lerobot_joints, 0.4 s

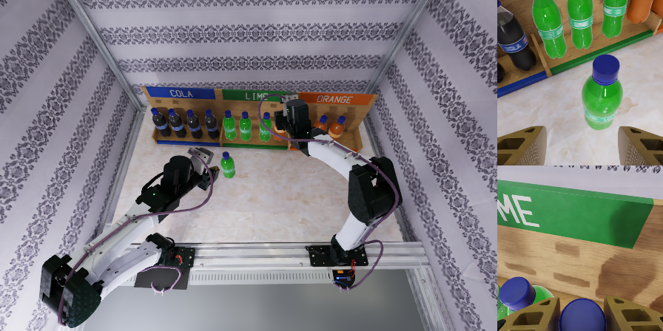R joints 23 101 72 3 12 5, 499 -128 200, 89 16 -43, 18 -98 0, 28. L joints -28 53 33 -10 -2 2, 281 148 172, 76 -40 -52, -50 -87 -6, 48. Camera -104 1 848, 49 1 -87, 0 -100 -1
{"right_j1.pos": 22.8, "right_j2.pos": 101.1, "right_j3.pos": 72.5, "right_j4.pos": 2.8, "right_j5.pos": 11.7, "right_j6.pos": 5.4, "right_grip.pos": 30, "left_j1.pos": -28.2, "left_j2.pos": 52.9, "left_j3.pos": 33.1, "left_j4.pos": -10.3, "left_j5.pos": -1.8, "left_j6.pos": 2.3, "left_grip.pos": 50}

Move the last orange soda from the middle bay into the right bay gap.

{"right_j1.pos": 24.3, "right_j2.pos": 83.0, "right_j3.pos": 58.3, "right_j4.pos": 2.6, "right_j5.pos": 15.4, "right_j6.pos": 7.5, "right_grip.pos": 0, "left_j1.pos": -30.5, "left_j2.pos": 56.1, "left_j3.pos": 33.4, "left_j4.pos": -2.8, "left_j5.pos": 0.2, "left_j6.pos": -0.2, "left_grip.pos": 50}
